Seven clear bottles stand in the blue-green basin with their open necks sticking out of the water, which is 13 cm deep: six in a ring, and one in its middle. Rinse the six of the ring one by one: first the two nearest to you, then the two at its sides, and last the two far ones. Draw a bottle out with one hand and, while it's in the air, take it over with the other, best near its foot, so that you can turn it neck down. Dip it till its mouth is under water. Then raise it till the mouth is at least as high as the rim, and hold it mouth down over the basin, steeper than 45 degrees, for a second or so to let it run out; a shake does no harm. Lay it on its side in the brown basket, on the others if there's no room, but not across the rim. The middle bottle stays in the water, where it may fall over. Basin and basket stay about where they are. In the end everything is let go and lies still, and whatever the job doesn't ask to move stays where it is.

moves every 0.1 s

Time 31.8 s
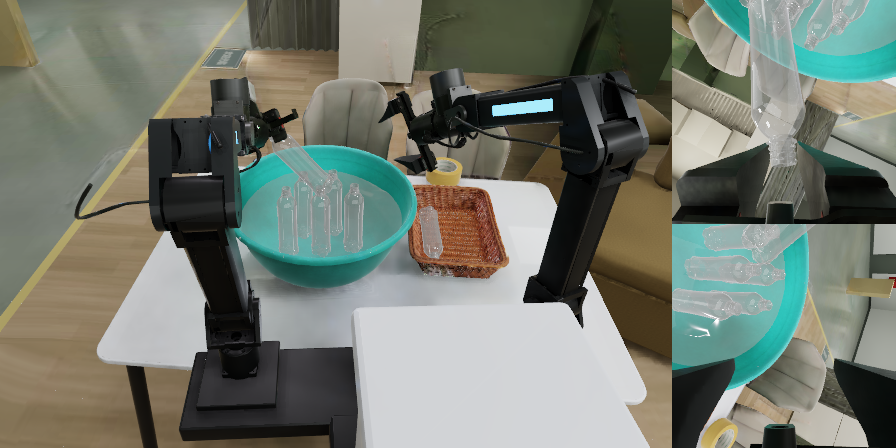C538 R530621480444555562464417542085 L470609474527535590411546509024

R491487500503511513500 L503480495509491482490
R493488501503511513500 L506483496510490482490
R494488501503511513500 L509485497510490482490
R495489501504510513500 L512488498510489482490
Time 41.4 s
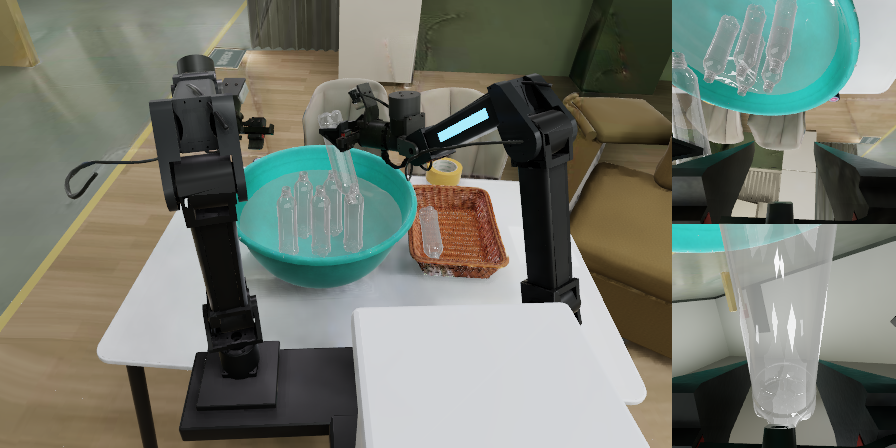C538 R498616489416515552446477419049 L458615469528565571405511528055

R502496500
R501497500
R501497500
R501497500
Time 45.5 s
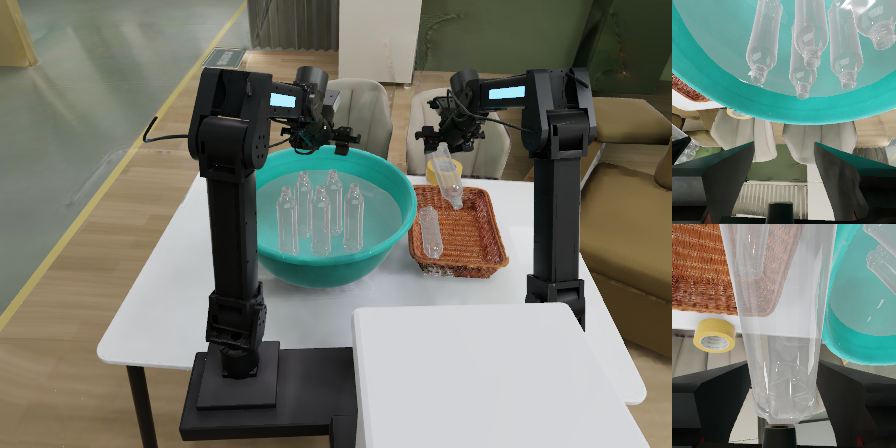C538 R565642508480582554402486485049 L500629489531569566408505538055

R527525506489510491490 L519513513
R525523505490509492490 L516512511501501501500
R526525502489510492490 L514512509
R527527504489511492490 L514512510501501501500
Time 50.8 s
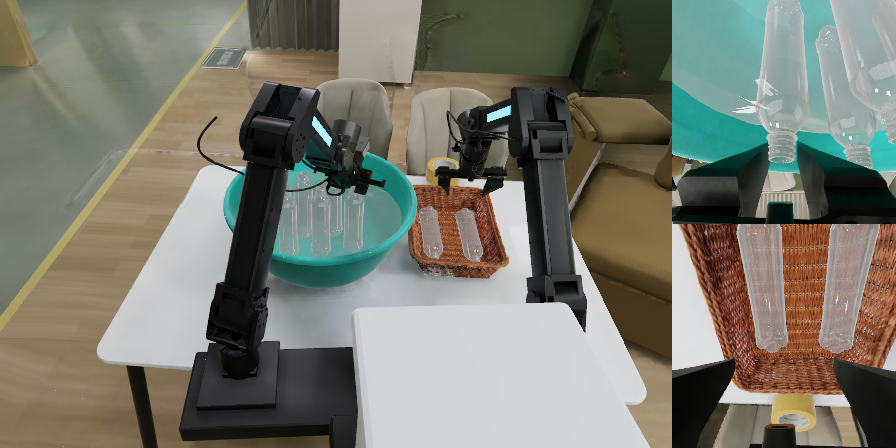C538 R588670506509595530402504517084 L516661500533570564411500545023

R483477491501503507500 L500502498
R480474488502505510500 L500502498
R475467487503506512500 L500501499
R481475492503505509500
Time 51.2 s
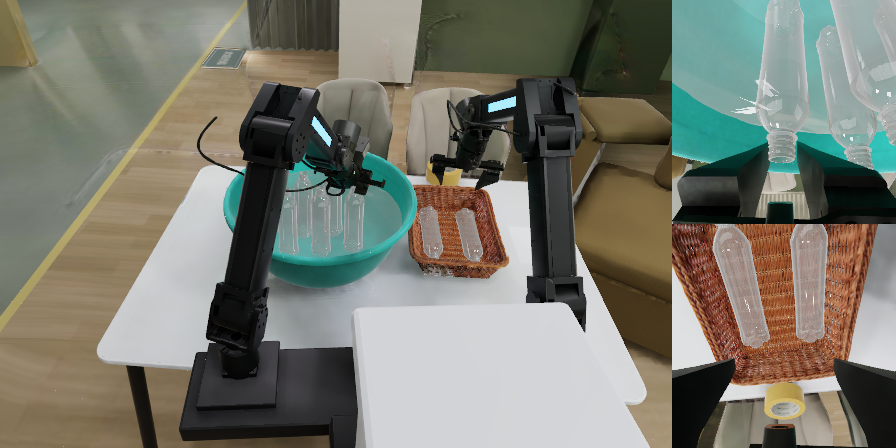C538 R581661501500595532403493522084 L516661500533570563411501545023

R475471487503506512500 L499481499
R468463481503508515500 L499461499
R458452481505509519500 L495446499503496495490
R455452480505510520500 L491442498507493490490
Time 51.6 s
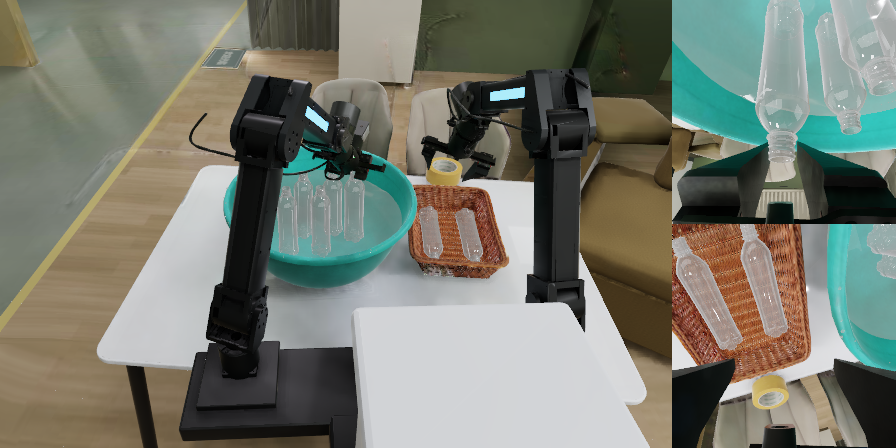C538 R568648495487592537408474530084 L515648498534569564410503544023

R461462482504509517500 L488459496506492488490
R469468487504508514500 L490473497506492488490
R472471489504507513500 L491478498506492488490
R480478492503505510500 L495480501506494490490
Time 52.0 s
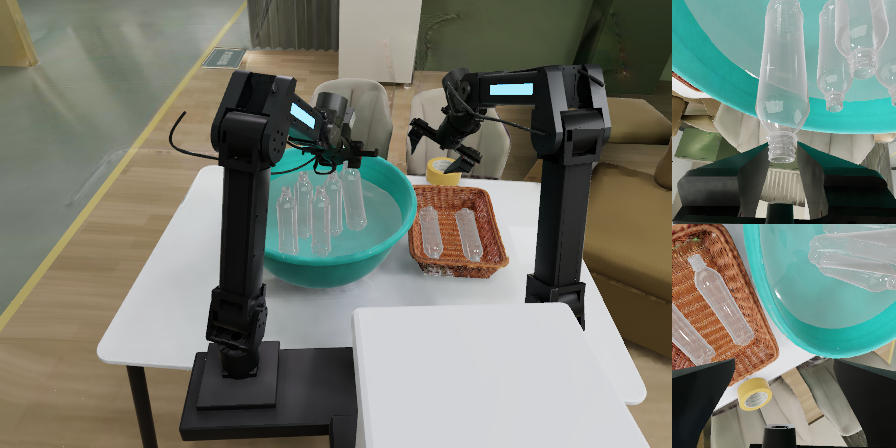C538 R557638489475587543417458537084 L511639496536561570408513536023

R479477493503505510500 L494478502507494490490
R476475491503506511500 L493478499507494489490
R471470489504506512500 L491476498507493488490
R478477492503504509500 L494479501506494491490
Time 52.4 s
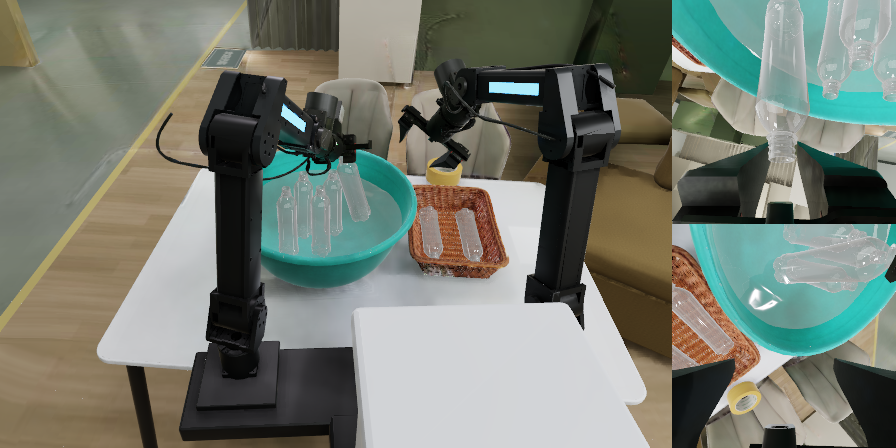C538 R548630485468582547425447541084 L508634494538553576407522530023

R477478492503506512500 L492476498507492488490
R472475490504509516500 L488473493509490484490
R467471491506510520500 L485467492511488481490
R468472493507510521500 L485466493512488481490
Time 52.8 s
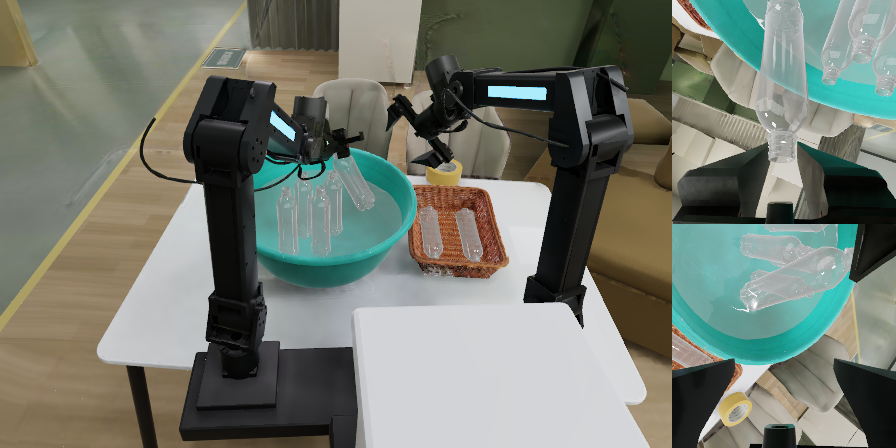C538 R537624481458573554441433545084 L503627490537540584410537522023

R475478497506511520500 L485467491511488481490
R479480499506511520500 L484468490511487481490
R486483501507511521500 L484469489511487480490
R488484502507511521500 L483470488511487480490
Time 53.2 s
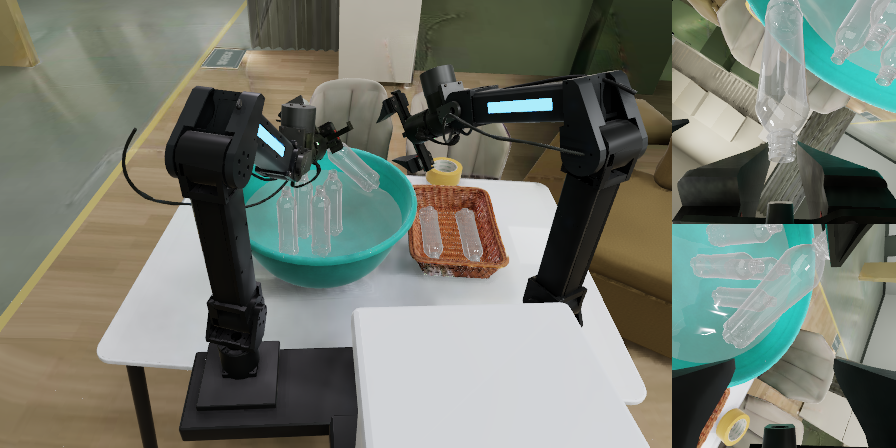C538 R529621479451559564466419548084 L498619484532524592418555514023

R490485503507511521500 L483472487511487480490
R491485502508511520500 L483473486512486481490
R492485502507509518500 L484477485511486481490
R492485503506507515500 L486479485511487481490
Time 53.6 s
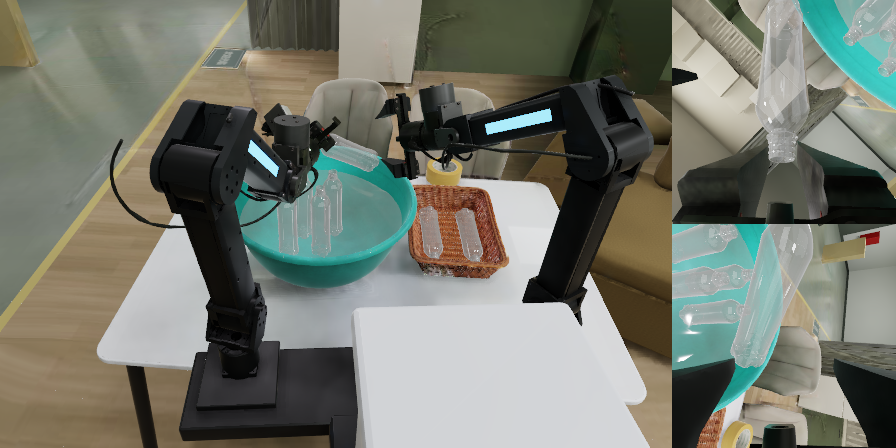C538 R526619480448543574490411545084 L492614478520508598430571509023

R495487502505504510500 L490483492508491487490
R496490501503503506500 L491486492508492487490
R495492501502502503500 L492488490509491487490
R495493501502501502500 L492489491508491487490
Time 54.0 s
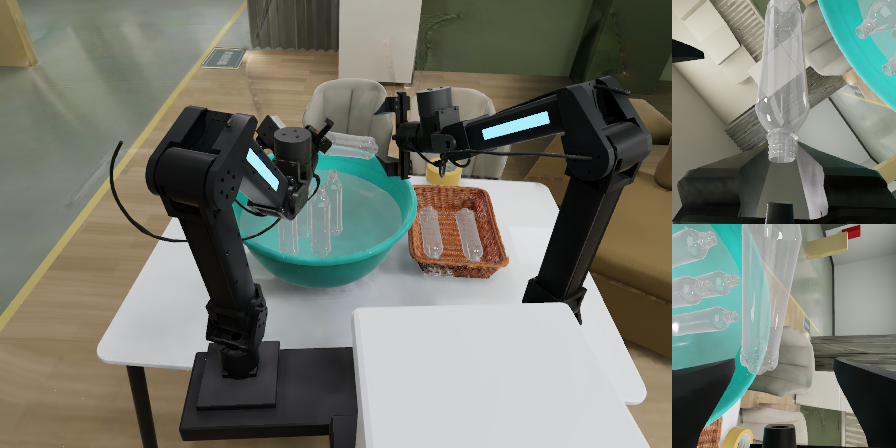C538 R524618480448538576498410543084 L489612474512499599441580508023

R496494501 L492486493507493490490
R496493501 L493488493506494492490
R496493501 L494489493505495492490
R497493502 L494489493505495492490
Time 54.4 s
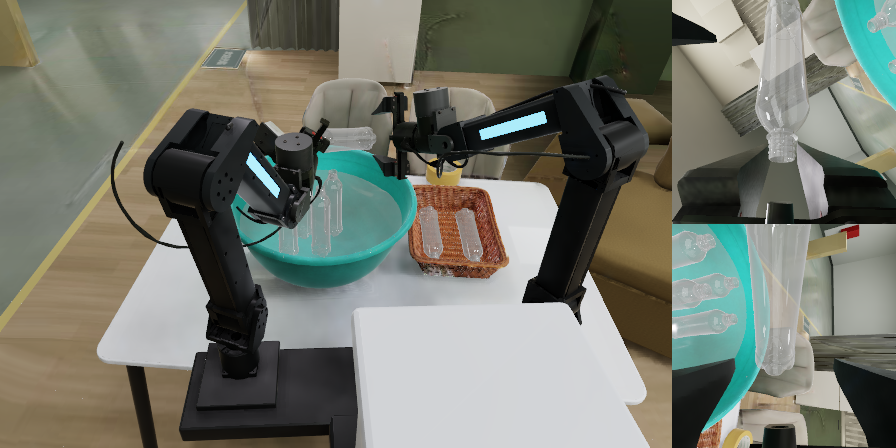C538 R523618480448538577498410543084 L488610472506494600448585508023

R497493502 L493489493505495493490
R497494501 L494491495505496495490
R498494500 L496492497504497496490
R499494500 L498492499503498498490
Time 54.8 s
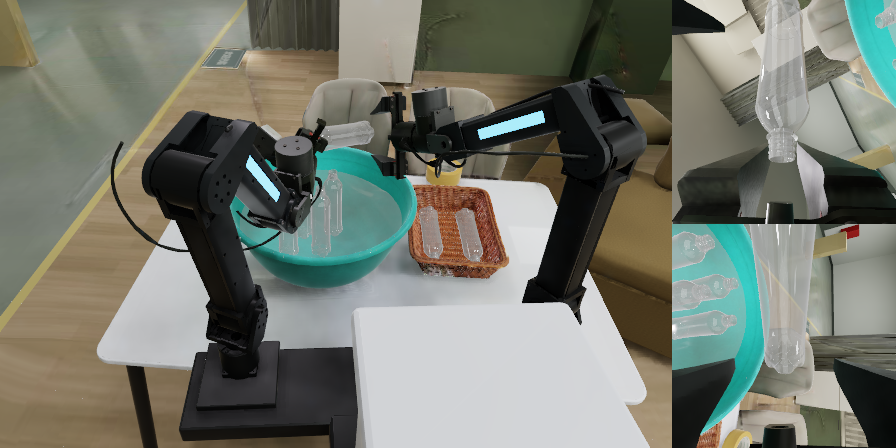C538 R522618480448538577498410543084 L487609470502491600451587509023

R499494500 L498493499502498498490
R499494500 L498494499
R499494500 L497494499
R500494501 L498495500
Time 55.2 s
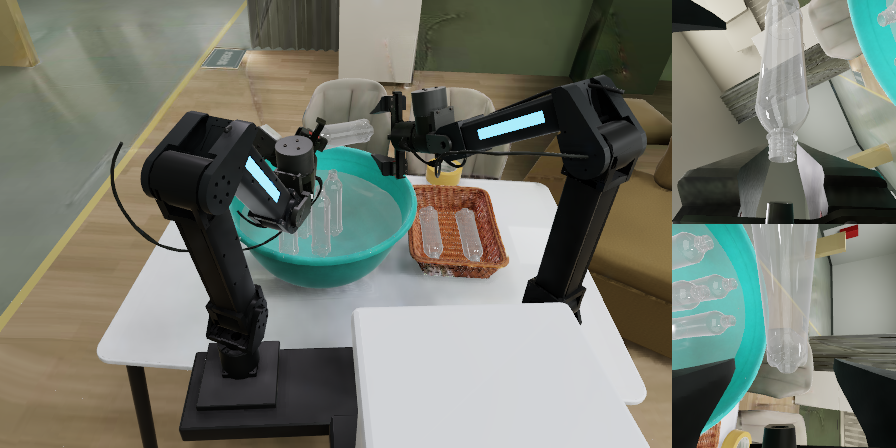C538 R522617480448537577498409542084 L486609470501490600452587509023

R500495500 L499496500
R500497500 L500497500
hold
hold
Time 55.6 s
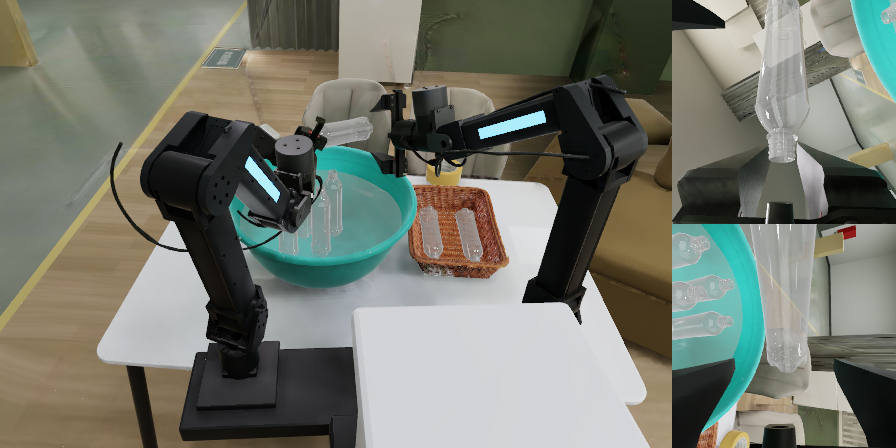C538 R522616481448536577499409542084 L486608470500490599453588509023

hold
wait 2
R493503509
R486506518501498500500
R483510522500497500500
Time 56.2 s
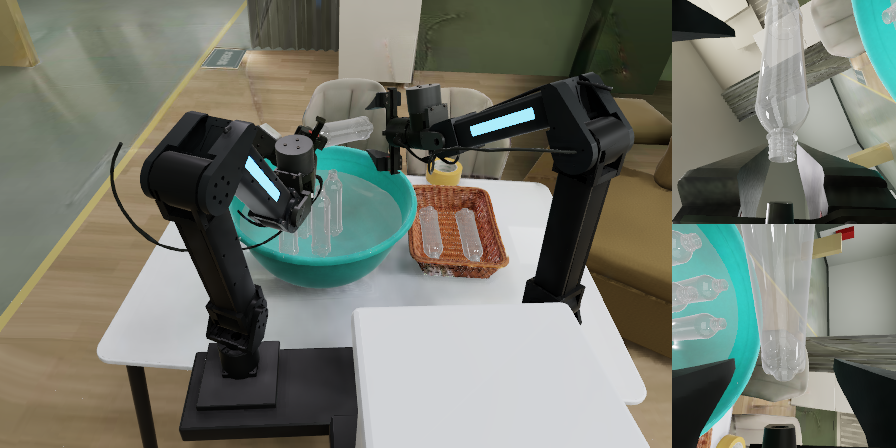C538 R519617485447535577498409541084 L486608470500490599453588509023

R483511522500496500500
R485509520
R486509518
R489508514
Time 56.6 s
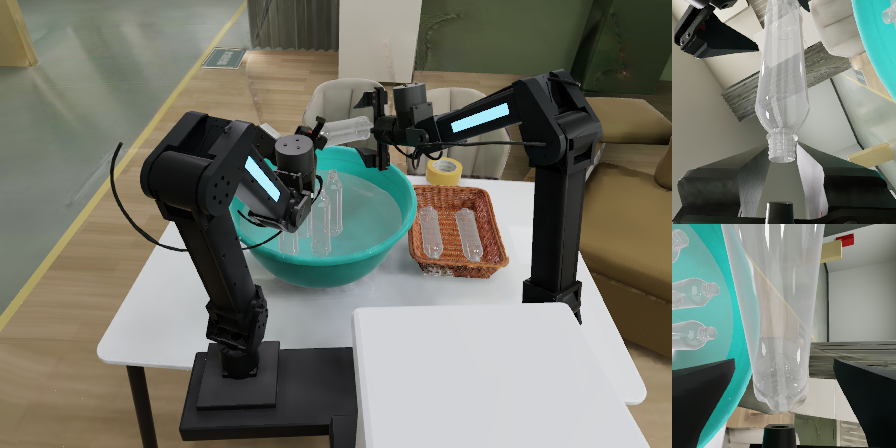C538 R513620493445535576498409540084 L486608470500489599453588509023

R491508510
R495506505500499500460
R497504502500499500460
R498503500500499500460
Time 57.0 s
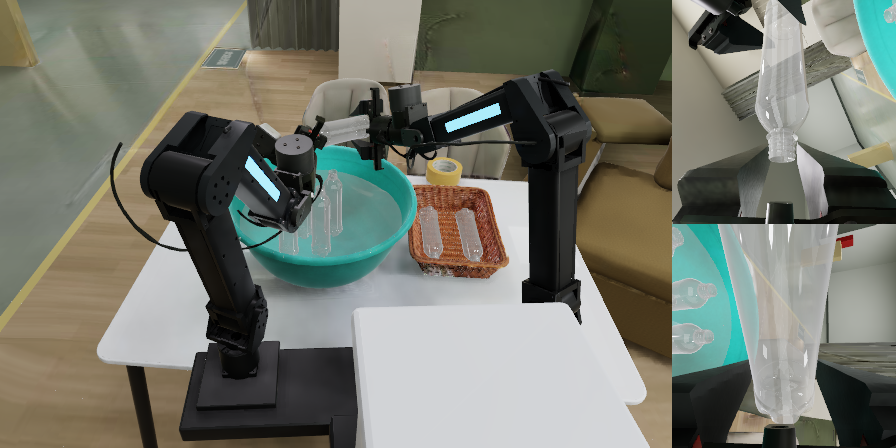C538 R511621495445535576498408540051 L486607470500489599453588510023

R499503500499500500460
R499503500499500500460 L500502500
R499503500499500500460
R499503500499500500460
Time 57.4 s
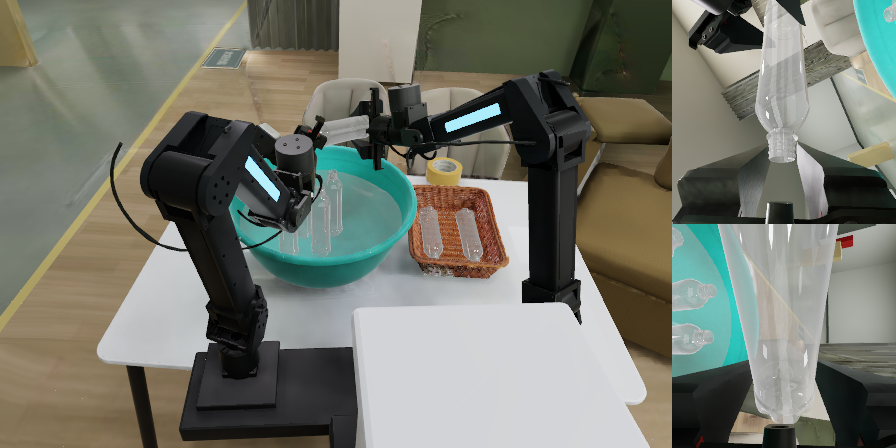C538 R511621495445535576498408540050 L486607470500489599453588510023

R500502500 L500502500500501501534
L501501500500501501534
L501501500500501501527
L500501500500500501508
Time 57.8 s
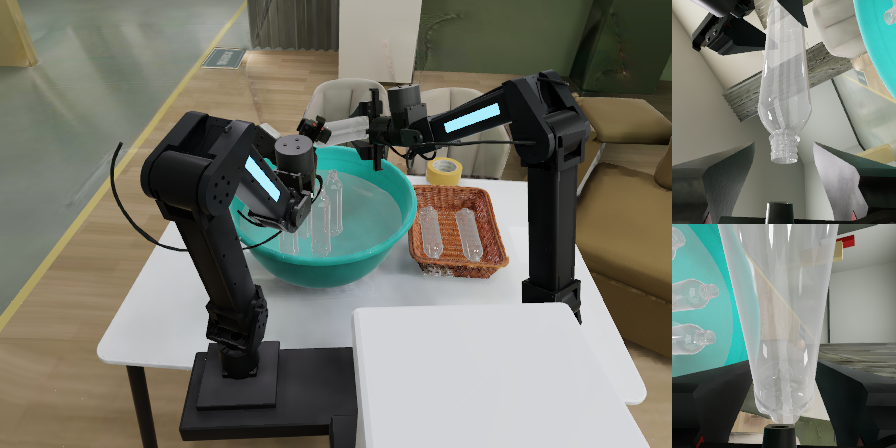C538 R511622495445535575497409541050 L486608470501489599453588510055

hold
hold
hold
L490499490
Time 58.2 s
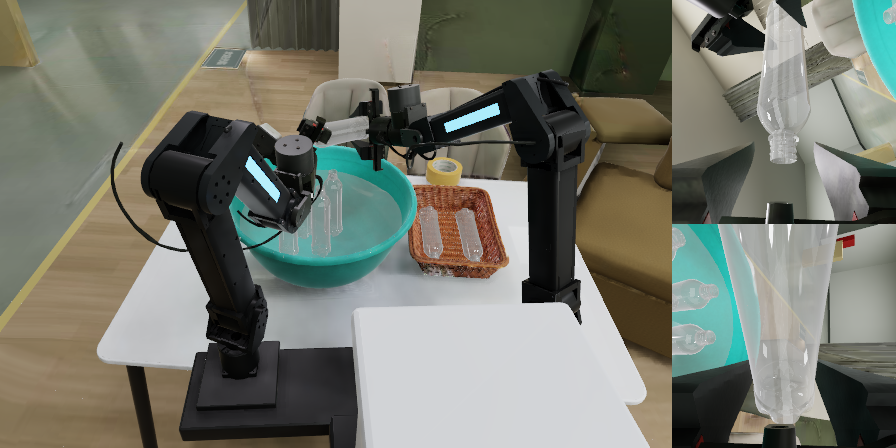C538 R511622495445535575497409541050 L486608469501489599452587510055

L481497480
L473497481498501502500
L471501485496503505500
R500500500514492482490 L473506491492506510500
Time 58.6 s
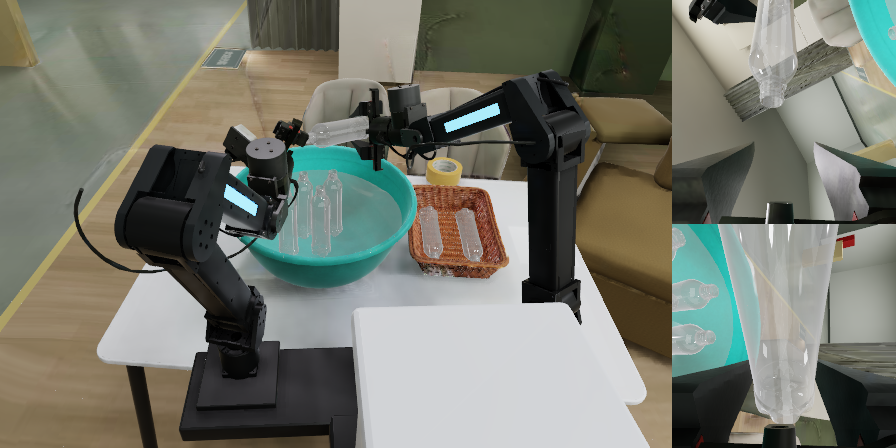C538 R511622495445535575494408539050 L475606463502490599449586510055

R500500500527484465490 L475508495490509514500
R500500500535480454490 L478508500489511517500
R500500500537478451490 L481506502490511517500
R500500500538478450490 L485506503490511517500
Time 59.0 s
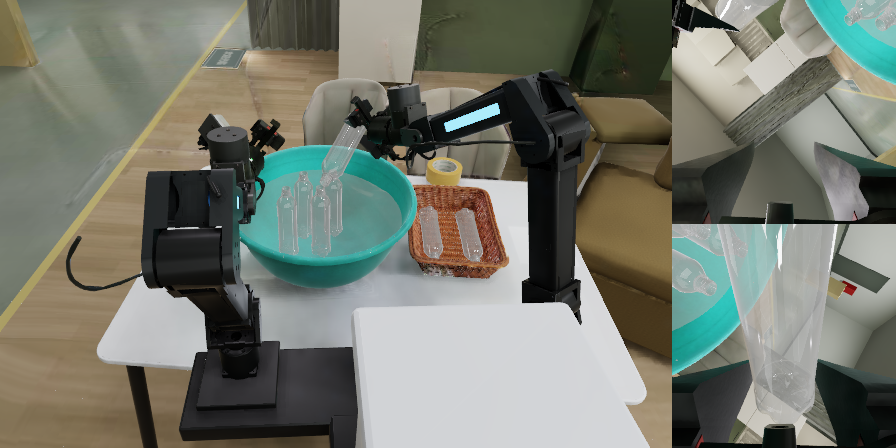C538 R512621496445535576441419494050 L465608463514504599434575506055

R500500500538478450490 L488506503490511517500
R498507505530486465490 L491505503491511517500
R496513510523493480490 L493504503491511517500
R493521500521496489490 L494504502491510517500
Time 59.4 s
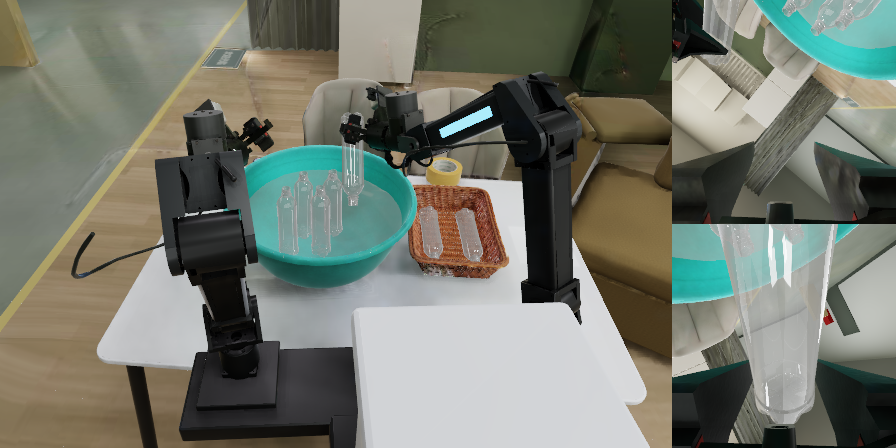C538 R511625498445531578420456461050 L461610465524520595421560508055

R491523488521497491490 L495503502491510517500
R489522482521497492490 L496504502491510517500
R490520480520498493490 L497504502491510517500
R495524486514499496490 L497504501491509517500
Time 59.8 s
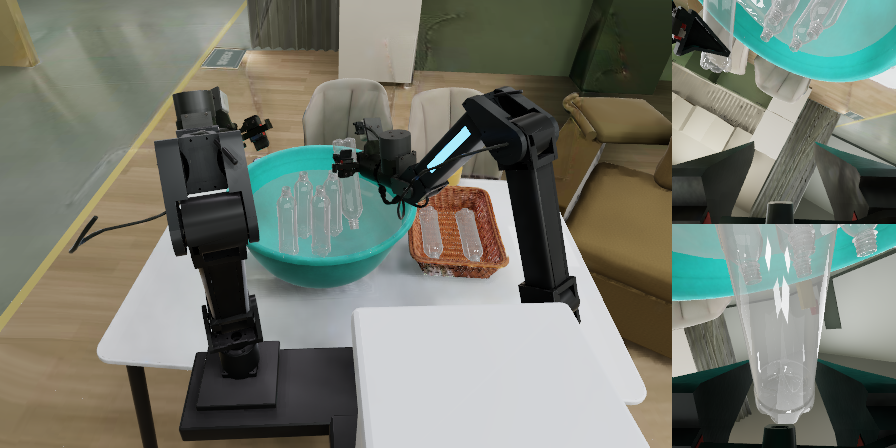C538 R507636491444519581418475449050 L460611466530537588411543513055

R499527492509500499490 L496504501491509517500
R502531496504501500490 L495504502491509517500
R502532495 L495505502491509517500
R501518496 L496505502490509517500
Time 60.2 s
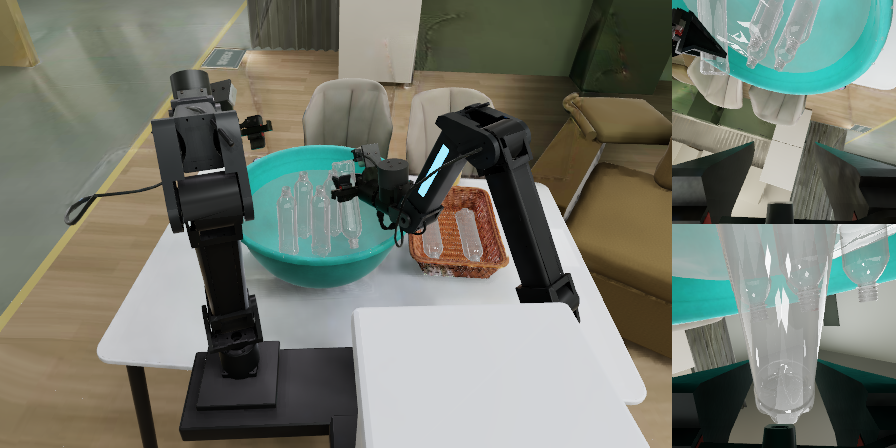C538 R508648489445517582417478449050 L459613468531552579405526520055

R501504498 L497505502490509518500
R500496499 L497505503492507514500
R500498499 L497505503494505510500
R500484502 L498503502497502506500
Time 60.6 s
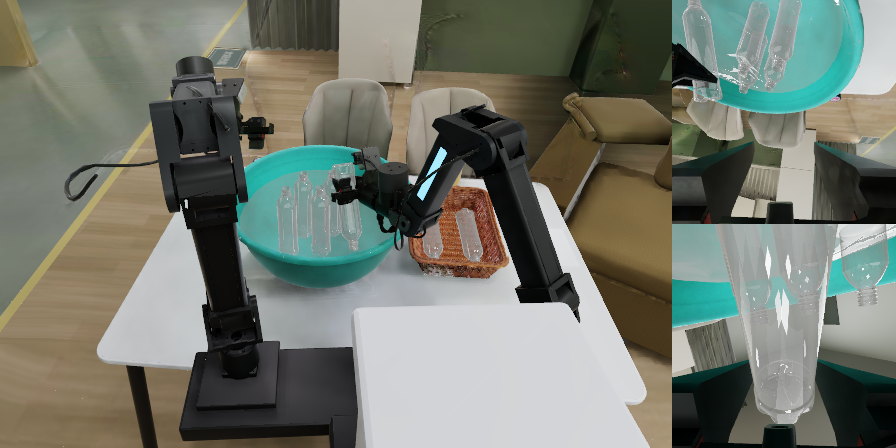C538 R508648489445516582417478448050 L458615469529564571405513527055

R501470504
R501468505 L499498501
R504470506 L499498501
R505471506 L499498500
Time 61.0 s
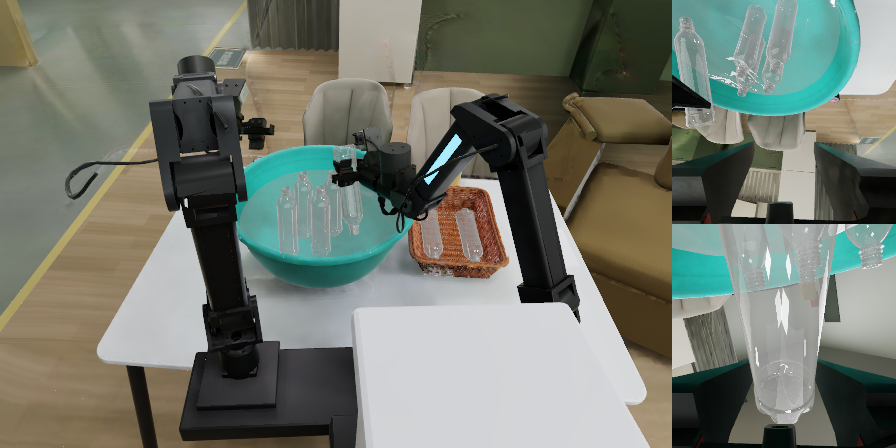C538 R508636491445515582417478449050 L458615469528565571404511527055

R505471506
R507472507
R509475507
R510474507
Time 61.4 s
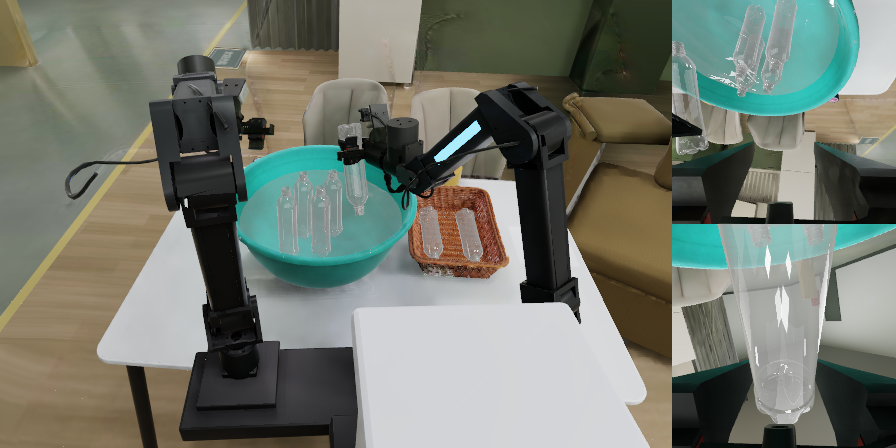C538 R511625494445515582417478449050 L458615469527565571404511527055

R505484504
R505490503
R507490503
R508486504
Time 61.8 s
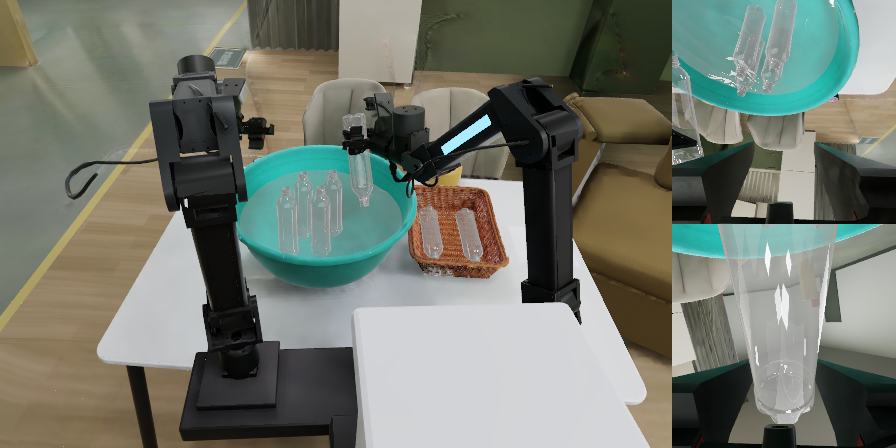C538 R514620496445516582417478449050 L458615469527565571404511527055

R507487504
R505491502
R504492502
R504491502
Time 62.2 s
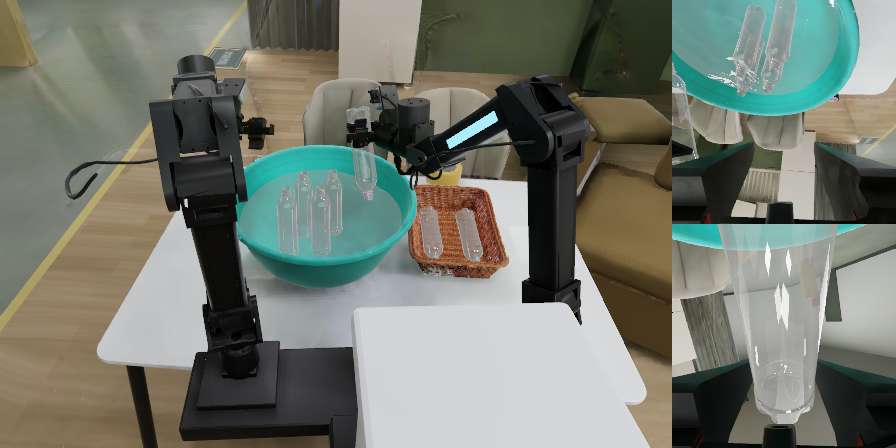C538 R515617497445516582417478449049 L458615469527565571404511527055

R504491502
R504491502
R502494501
R501496500
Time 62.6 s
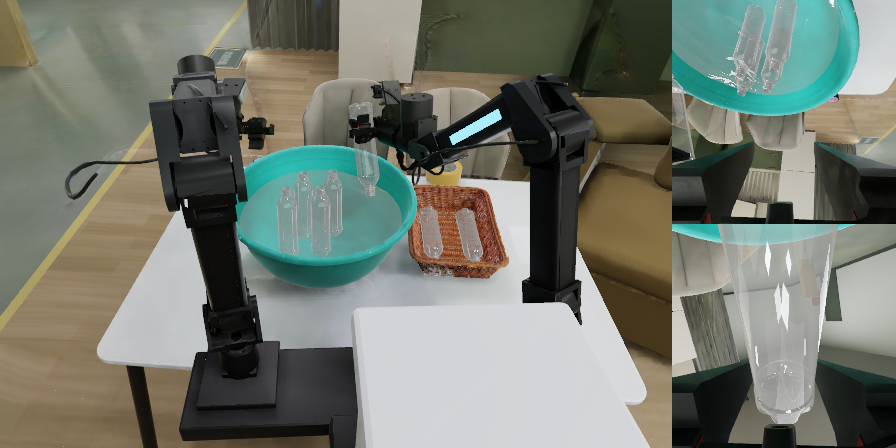C538 R517615498445516582417478449049 L458615469527565571404511527055

R501497500
R501497500
R501497500
R500497500
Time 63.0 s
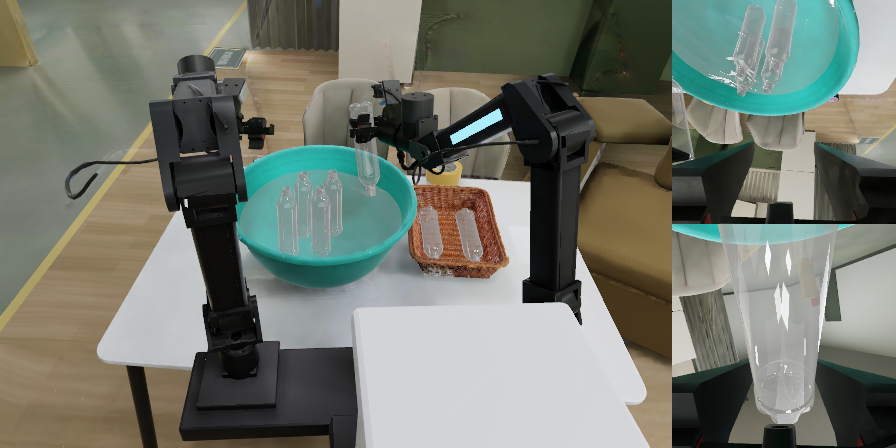C538 R517615498445516582417478449049 L458615469527565571404511527055

hold
hold
hold
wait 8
R514501504498501499490
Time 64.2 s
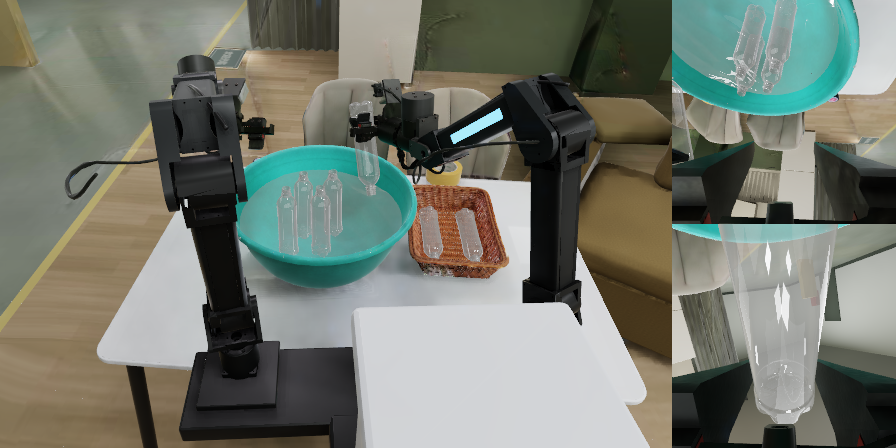C538 R517614498445516582417478449049 L458615469527565571404511527055

R529502508496502498490
R537504510495503497490
R536508509491504495490
R534510508488505493490
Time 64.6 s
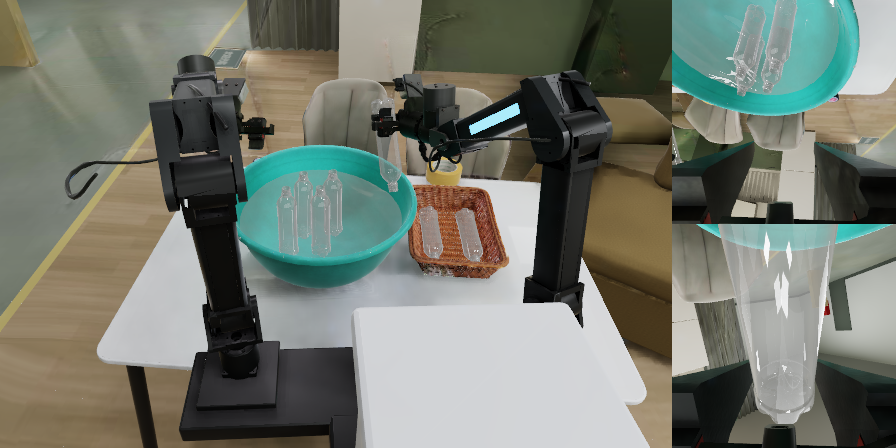C538 R531615502450524583414477455049 L458615469527565571404511527055

R529509506489506493490
R530511506488506492490
R533513508486507492490
R529511507488507493490
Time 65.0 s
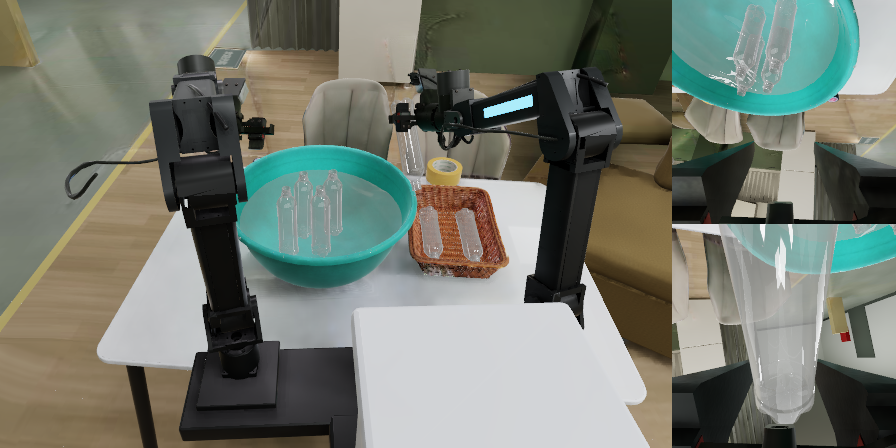C538 R543617505460541582409479465049 L458615469527565571404511527055

R529514506488507493490 L506503510
R531517507487507492490 L512506519
R529517507488507493490 L511507519
R529520506487507492490 L510508520
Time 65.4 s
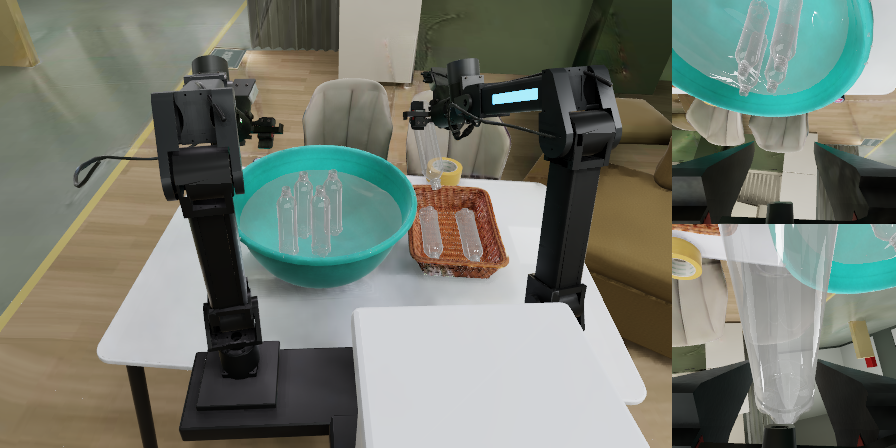C538 R554620508471555578404483476049 L462617474528566570405511528055

R530522507486507491490 L511510522501499502500
R527520506488507492490 L510510519
R527523505488507492490 L508512518500499502500
R527526506486507492490 L509515520
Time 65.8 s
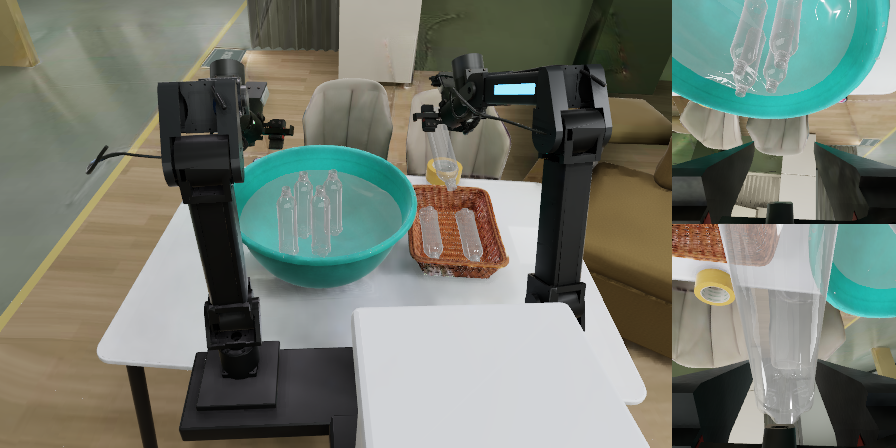C538 R564626510482568571402489486049 L466622481526567570404509527055

R525524505488507493490 L508514516
R524527504487507492490 L507515515501499502500
R524530506487507492490 L508519517
R522528504488507493490 L507519514
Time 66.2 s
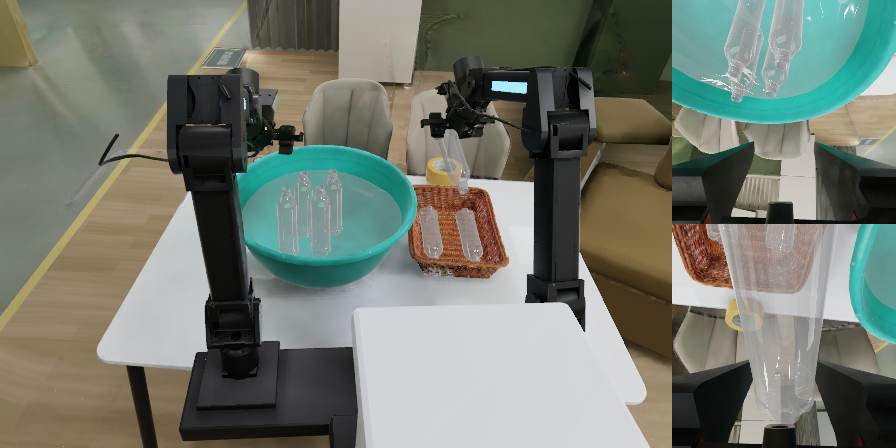C538 R573635513495579561400496496049 L469628487524567570404507527055

R520531502487507492490 L505519510499499501500
R519533504487508492490 L505520510499499502500
R516531502488507493490 L504518509
R516534500487508493490 L503514507500499502500
